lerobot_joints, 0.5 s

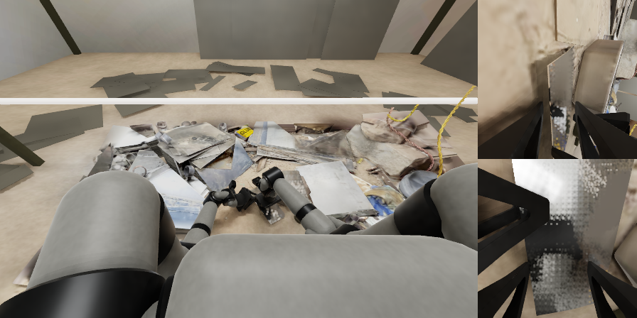R joints -2 5 -29 -88 -6 82 -10, 435 -68 32, 5 2 -100, 50 -87 1, 61. L joints 7 3 -7 -73 59 48 -7, 476 -15 27, 41 -74 -53, 26 -46 85, 35. Torso joints 14. Base. Camera 63 59 738, 69 0 -72, 1 -100 0
{"right_j1.pos": -1.5, "right_j2.pos": 5.2, "right_j3.pos": -28.6, "right_j4.pos": -87.6, "right_j5.pos": -6.0, "right_j6.pos": 81.6, "right_j7.pos": -10.2, "right_grip.pos": 68, "left_j1.pos": 7.0, "left_j2.pos": 3.1, "left_j3.pos": -6.9, "left_j4.pos": -72.6, "left_j5.pos": 59.1, "left_j6.pos": 48.0, "left_j7.pos": -7.0, "left_grip.pos": 39, "t1.pos": 14.0, "forward.pos": 0.0, "left.pos": 0.0, "turn_left.pos": 0.0}

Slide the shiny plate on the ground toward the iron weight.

{"right_j1.pos": -3.9, "right_j2.pos": 7.1, "right_j3.pos": -28.5, "right_j4.pos": -87.2, "right_j5.pos": -0.5, "right_j6.pos": 81.4, "right_j7.pos": -5.1, "right_grip.pos": 67, "left_j1.pos": 5.3, "left_j2.pos": 0.7, "left_j3.pos": -7.1, "left_j4.pos": -69.4, "left_j5.pos": 57.7, "left_j6.pos": 46.6, "left_j7.pos": -7.2, "left_grip.pos": 39, "t1.pos": 14.0, "forward.pos": 0.0, "left.pos": -0.1, "turn_left.pos": 0.0}
